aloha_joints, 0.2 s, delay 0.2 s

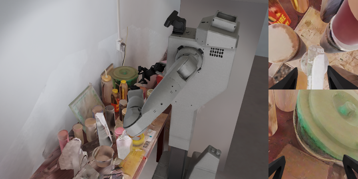R joints 26 -8 0 130 32 -46 27, 439 -235 187, 78 2 -63, 32 -87 37, 89. L joints 43 66 -82 -132 60 43 -10, 356 93 186, 27 -48 -83, -87 -48 -1, 46. Camera -231 1540 1373, 31 -77 -56, -93 -37 0
[0.744, 1.156, -1.432, -2.299, 1.041, 0.746, -0.179, 0.51, 0.451, -0.146, -0.003, 2.262, 0.556, -0.810, 0.480, 0.99]

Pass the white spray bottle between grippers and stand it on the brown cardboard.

[0.787, 1.135, -1.512, -2.273, 1.040, 0.713, -0.199, 0.10, 0.451, -0.146, -0.003, 2.262, 0.556, -0.810, 0.480, 0.99]
